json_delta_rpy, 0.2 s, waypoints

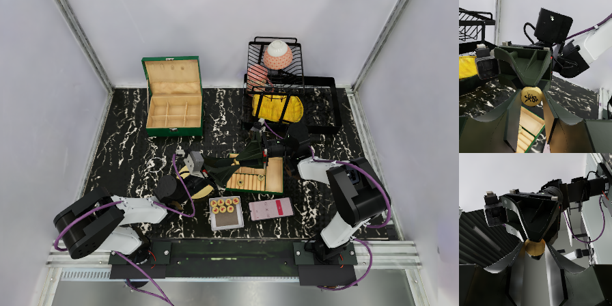R 232 -25 233, -12 99 1, -23 -2 -97, 25. L 219 -7 239, 49 -81 33, -87 -44 21, 25. Camera -163 -6 950, 51 1 -86, 0 -100 -1

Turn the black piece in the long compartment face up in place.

{"right": {"position": {"x": -0.2, "y": -0.1, "z": 0.2}, "rotation": {"roll": -0.2, "pitch": 0.0, "yaw": -0.4}, "grip": 0.21}, "left": {"position": {"x": 0.5, "y": -0.2, "z": -0.2}, "rotation": {"roll": 0.3, "pitch": -0.1, "yaw": 0.0}, "grip": 0.19}}
